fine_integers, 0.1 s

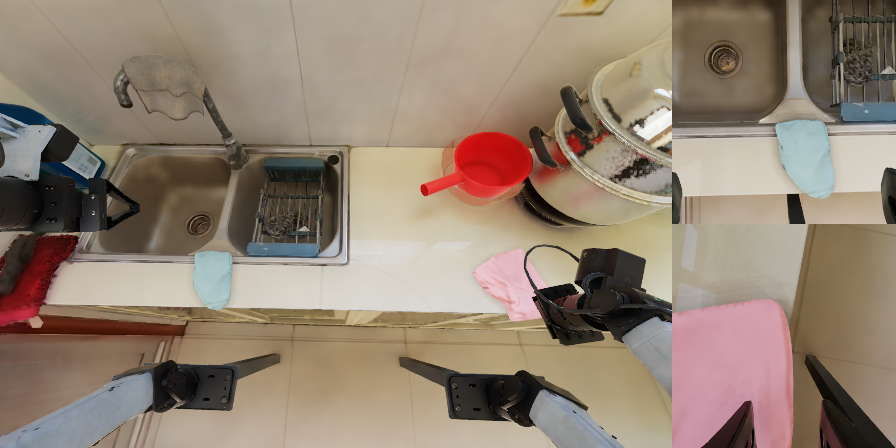R 161 -454 44, 6 -33 -94, -98 -20 1, 34. L 272 374 298, 44 -1 -90, 1 -100 2, 98. Camera 102 3 615, 43 2 -90, 3 -100 -1
16086,-45420,4352,22392,-18332,3777,3387,27161,37432,29843,30442,292,7137,9820

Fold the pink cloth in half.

15917,-45435,3677,22503,-18254,3633,3272,27163,37432,29846,30441,292,7140,9820
